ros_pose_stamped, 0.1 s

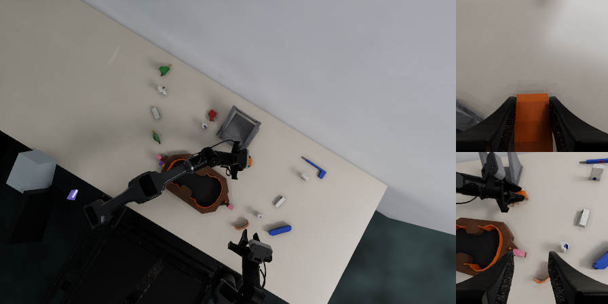R 252 -256 241, 60 29 -75, 13 -95 -27, 37. L 493 -117 33, 31 -62 -72, -90 -44 -2, 36. Camera 399 -84 1314, 7 5 -100, 50 -86 -1
right_pose: {position: {x: 0.2515, y: -0.2562, z: 0.2414}, orientation: {x: -0.934, y: -0.020, z: -0.322, w: 0.150}}
right_gripper: {position: 0.0366}
left_pose: {position: {x: 0.4935, y: -0.1170, z: 0.0335}, orientation: {x: 0.785, y: -0.494, z: 0.321, w: 0.192}}
left_gripper: {position: 0.0365}

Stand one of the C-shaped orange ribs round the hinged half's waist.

right_pose: {position: {x: 0.2548, y: -0.2493, z: 0.2428}, orientation: {x: -0.936, y: -0.029, z: -0.313, w: 0.159}}
right_gripper: {position: 0.0371}
left_pose: {position: {x: 0.4917, y: -0.1131, z: 0.0365}, orientation: {x: 0.795, y: -0.479, z: 0.311, w: 0.201}}
left_gripper: {position: 0.0000}
